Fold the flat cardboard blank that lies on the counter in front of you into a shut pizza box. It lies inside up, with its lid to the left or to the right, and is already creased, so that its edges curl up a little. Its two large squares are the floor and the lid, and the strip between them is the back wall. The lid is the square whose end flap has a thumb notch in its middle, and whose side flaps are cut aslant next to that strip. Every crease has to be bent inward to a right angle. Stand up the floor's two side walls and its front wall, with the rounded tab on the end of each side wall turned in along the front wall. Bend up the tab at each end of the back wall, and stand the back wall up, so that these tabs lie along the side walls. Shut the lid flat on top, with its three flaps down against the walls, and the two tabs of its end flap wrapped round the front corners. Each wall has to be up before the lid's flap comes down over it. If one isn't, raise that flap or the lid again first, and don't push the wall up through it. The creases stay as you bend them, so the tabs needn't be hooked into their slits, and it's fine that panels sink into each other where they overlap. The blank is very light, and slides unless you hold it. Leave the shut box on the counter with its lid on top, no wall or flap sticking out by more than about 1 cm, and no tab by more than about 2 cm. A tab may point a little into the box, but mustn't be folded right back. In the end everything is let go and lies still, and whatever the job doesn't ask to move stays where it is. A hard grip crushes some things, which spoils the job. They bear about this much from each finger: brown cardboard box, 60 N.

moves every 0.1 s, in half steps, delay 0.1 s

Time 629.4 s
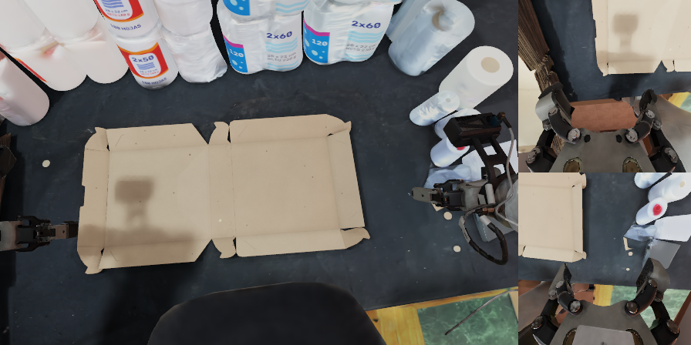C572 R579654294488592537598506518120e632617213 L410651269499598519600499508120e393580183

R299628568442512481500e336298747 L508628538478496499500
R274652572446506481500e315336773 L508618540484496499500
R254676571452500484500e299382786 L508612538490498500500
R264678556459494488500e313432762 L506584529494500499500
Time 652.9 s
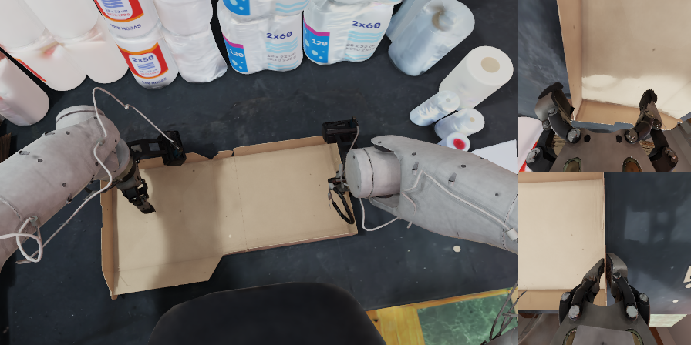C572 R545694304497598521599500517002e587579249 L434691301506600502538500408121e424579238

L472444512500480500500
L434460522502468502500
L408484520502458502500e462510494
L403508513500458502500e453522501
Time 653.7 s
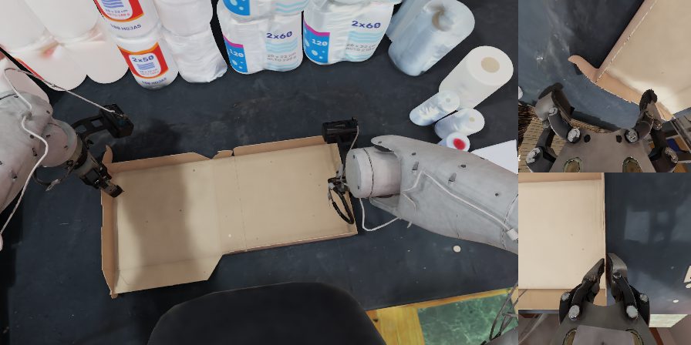C572 R545694304497598521599500517002e587579249 L412691306504600505569501428121e417582237

L532544493498516500500
L551520486500538500500
L557510473498554500500
L558504465496558497500
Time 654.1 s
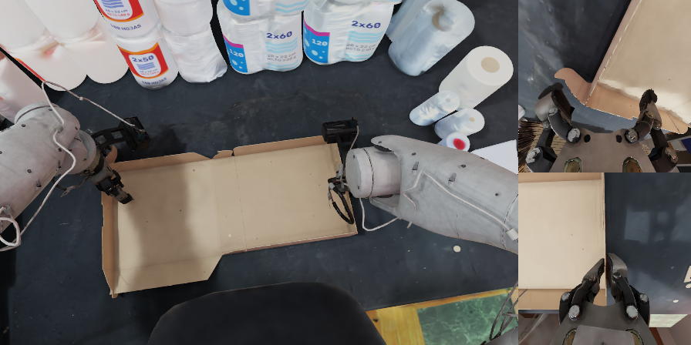C572 R545694304497598521599500517002e587579249 L420696304504600504550501413121e417584239

L552500468496556497500e478498484
L537468486498530498500e487486480
L529440498501508496500
L517436493505502497500
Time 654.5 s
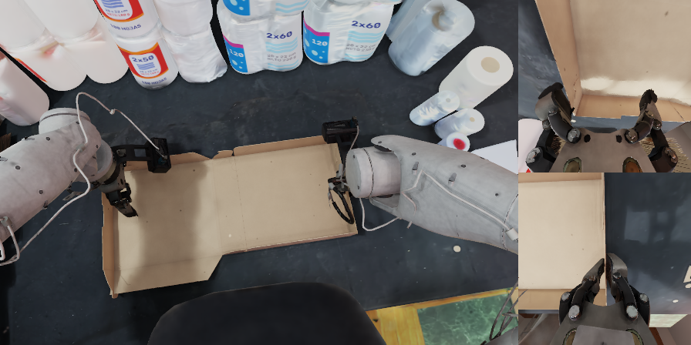C572 R545694304497598521599500517002e587579249 L427689300506600501528500404121e415580234

L516448478505502495500
L523472433506506485500
L526488399512508478500
L531496369513510470500
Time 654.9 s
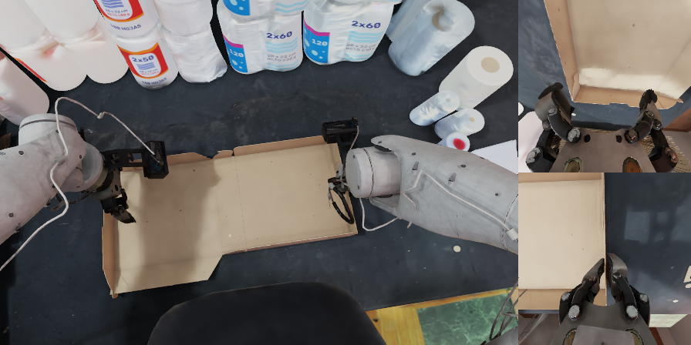C572 R545694304497598521599500517002e587579249 L431684289515599507524503403121e408577221

L536494364513512468500
L537496368513512470500
L536496376515510472500
L528516413509506479500
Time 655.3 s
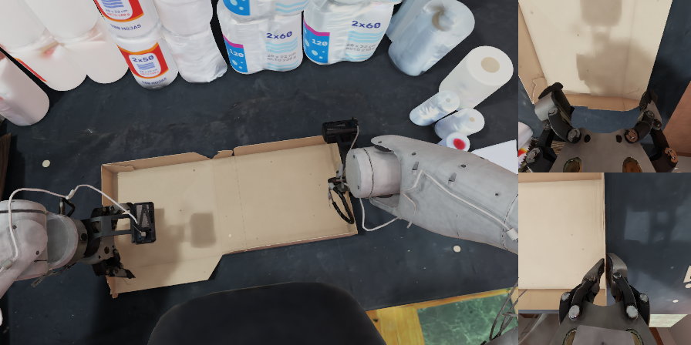C572 R545694304497598521599500517002e587579249 L436684263534593514517508402121e391581197

L522536449506504485500
L509562479503502492500
L507578493
L503564509
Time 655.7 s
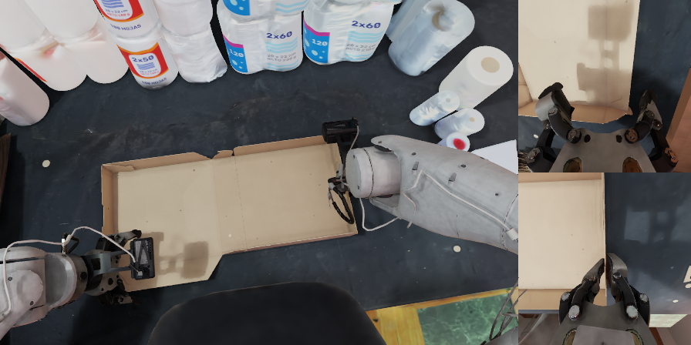C572 R545694304497598521599500517002e587579249 L438694258540590517516512402121e383591189

L499540520
L495508530
L495488532
L494472536
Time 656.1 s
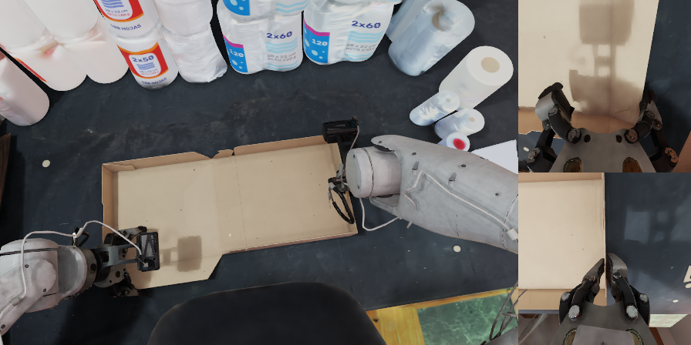C572 R546694305497598521599500516002e587579249 L438698262541590515516509402121e381595196

L494468540
L491474545
L491482547
L493486533
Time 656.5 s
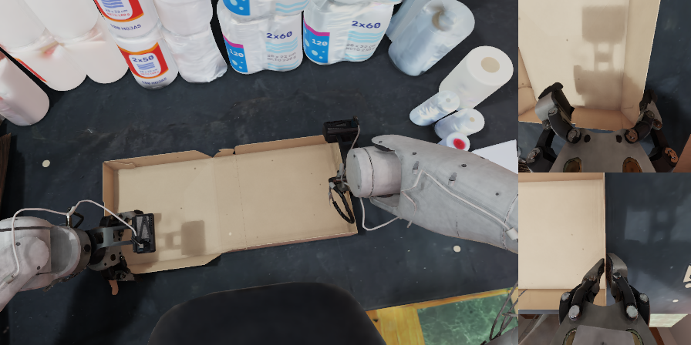C572 R546694305497598521599500516002e587579249 L436692270541590516516510402121e383592199

L497484520
L494462501
L487440490
L458448483511498510500e506484424
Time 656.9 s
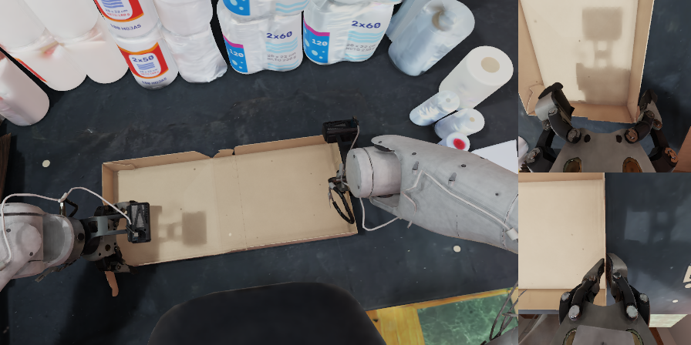C572 R546694305497598521599500517002e587579249 L435685271541590515516509402121e384590195

L431466477520496517500e503494405
L410478470523496522500
L402480468525496522500
L423496474522494516500
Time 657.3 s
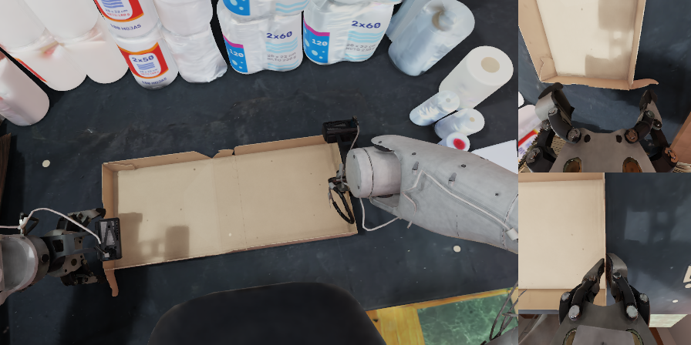C572 R545694305497598521599500517002e587579249 L417680266526592530515527405121e385589179

L445510479515494510500e524488449
L476542488505498505500e505496495
L493568493
L529556498
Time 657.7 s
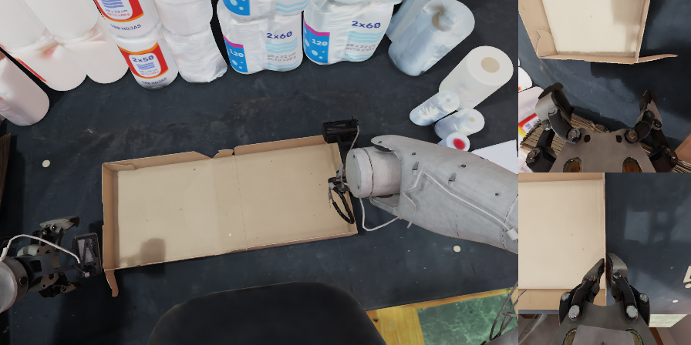C572 R545694305497598521599500517002e587579249 L409687264520591537515535407121e386590172

L550530504
L564510516
L565504522
L567500527
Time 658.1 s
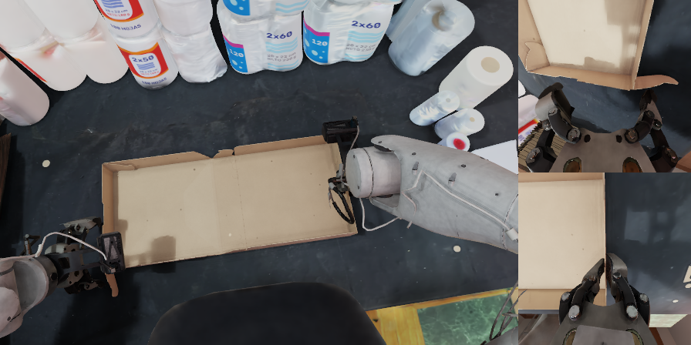C572 R545694305497598521599500517002e587579249 L419691267520591536516533407121e381597179

L566500529
L565504510496504487500
L560506491491506478500e492512523
L550510465479508456500e492524497
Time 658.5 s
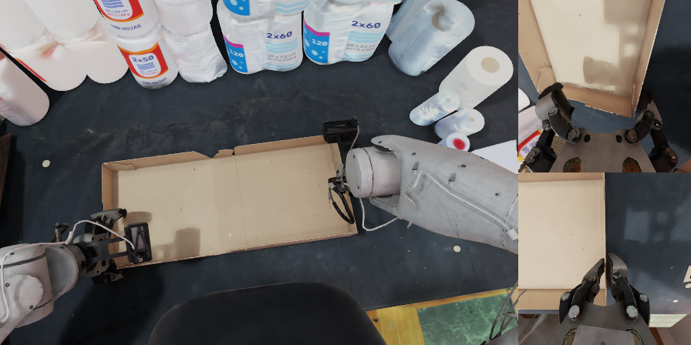C572 R545694305497598521599500517002e587579249 L433691268533589530516526405121e376606184

L543514446467510438500
L530512452469506440500
L522510461475504452500
L511508480486502473500e495520503
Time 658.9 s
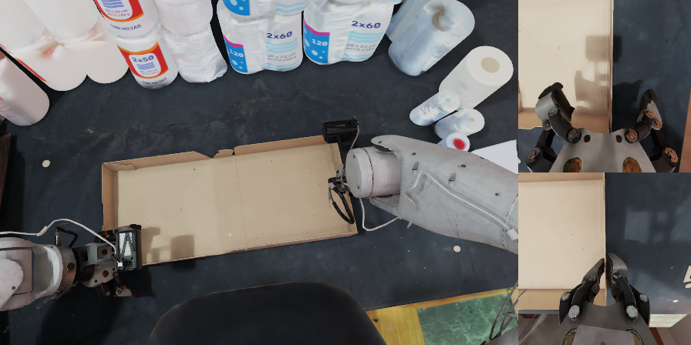C572 R545694305497598521599500517002e587579249 L440693259564576512516502401121e374611184

L501506496495500493500e499500504
hold
hold
hold
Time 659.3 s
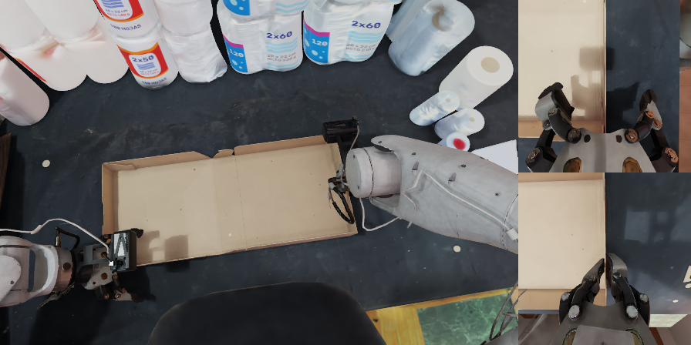C572 R545694305497598521599500517002e587579249 L440694258566574510516499401121e374613184

L502500500500500500460
L502500498500500500460
L502500498500500500460e503484505
L502500498500500500460e503484505
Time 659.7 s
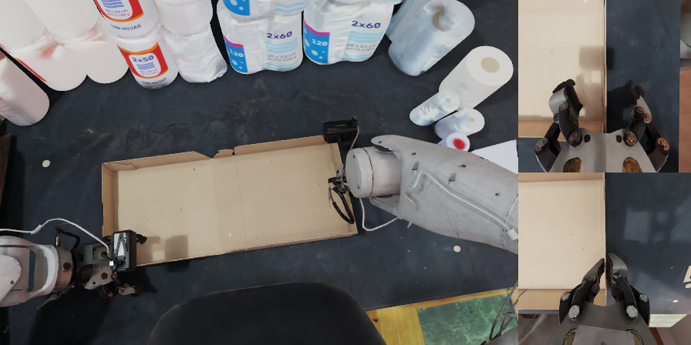C572 R545694305497598521599500517002e587579249 L440693258567574510516499401078e374613184

L502500498500500500460
L502500498500500500460
L502500498500500500460
L502500500500500500465
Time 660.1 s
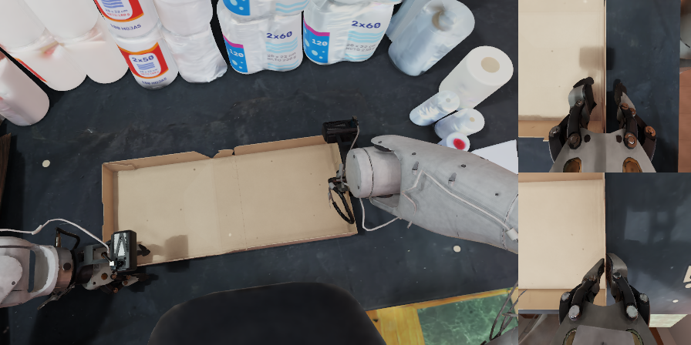C572 R545694305497598521599500517002e587579249 L440693258566574511516499401012e375609185

L504484501498500512481
L508468499496500524500
L518448501494502540500
L524436502492502549500e597332556
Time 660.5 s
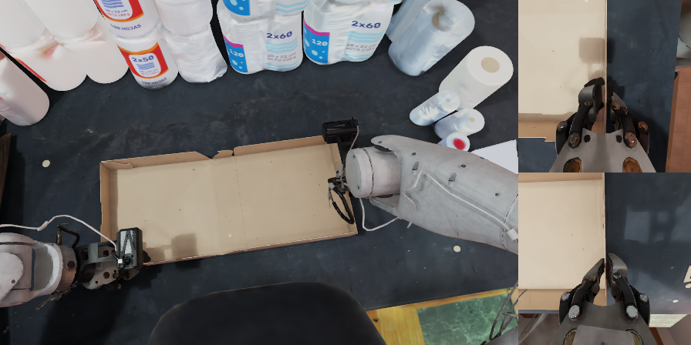C572 R545694304497598521599500517002e587579249 L442687259554584509518499402002e382597189

L534434505494504554500e634326560
L538436506494504554499
L545442507492504553499
L549444510493504556499
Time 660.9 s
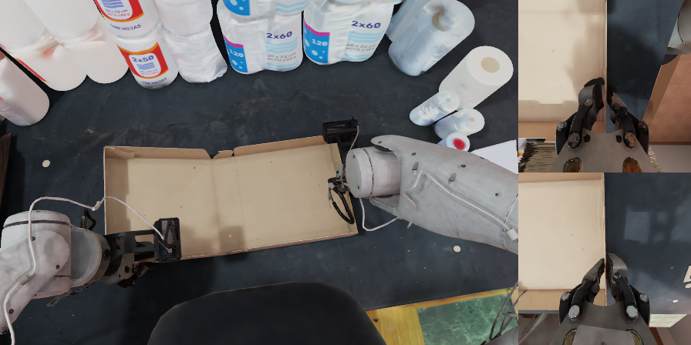C572 R545694304497598521599500517002e587579249 L449674259520598502518498402002e410569198

L555450513493504556499
L557454513494504554499
L546466513495504542499e621492519
L537478512497504532499e570504521
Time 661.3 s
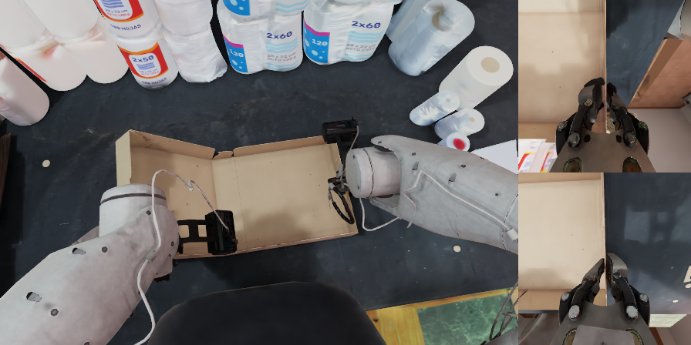C572 R545694304497598521599500517002e587579249 L460665261485599497517499402002e441559203

L519492505498502516499
L508498503
hold
hold
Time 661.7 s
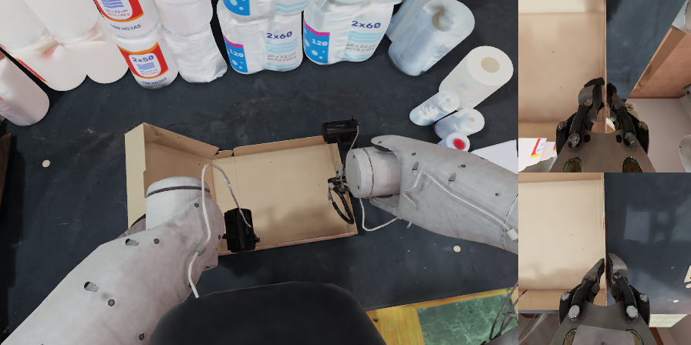C572 R545694304497598521599500517002e587579249 L462664262478597496517499401002e448559205

hold
hold
L510492502501500496534
L520482503501500492534
L535458512504500485525
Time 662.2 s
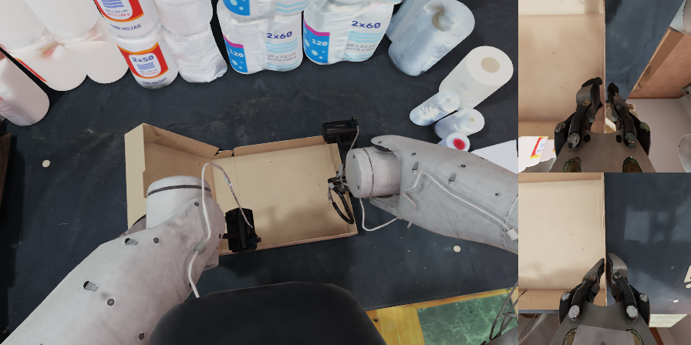C572 R545694304497598521599500517002e587579249 L464662262480598495517499401028e445559204

L546438515505500479507e446498494
L516420517506500475500e405502485
L486414514507500471500
L451408515507498469500
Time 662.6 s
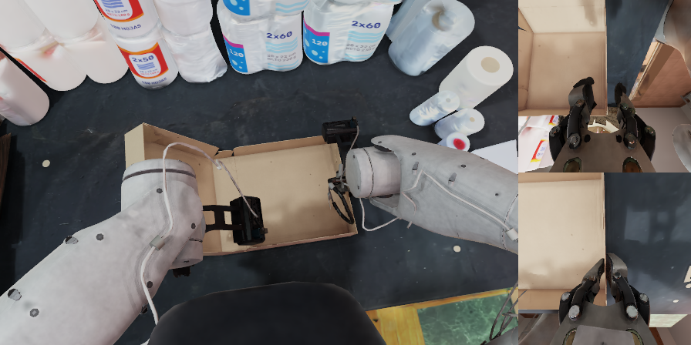C572 R545694304497598521599500517002e587579249 L466646264499600499516499401034e428561199

L431400513507498467500e365534460
L417436515508498465500e347556472
L417476513508500463500
L404526507504498464500
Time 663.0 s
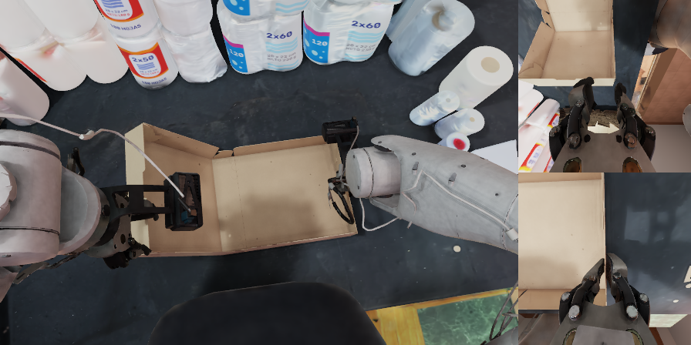C572 R545694304497598521599500517002e587579249 L451635267520598504516500401034e405571194

L396556506504498462500
L400574503502498462500e350676489
L410578504504500462500
L454582511504500464500
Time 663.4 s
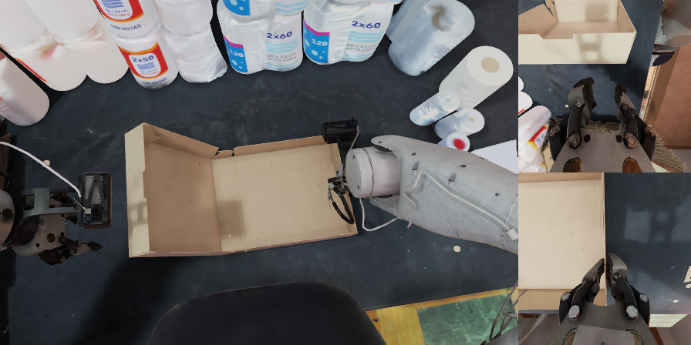C572 R545694304497598521599500517002e587579249 L431647268542591506515500401034e381597191

L485586518505496466500
L520596517502498472500e482600499
L542608517502498474500e490570500
L562586516499500480500e496538514
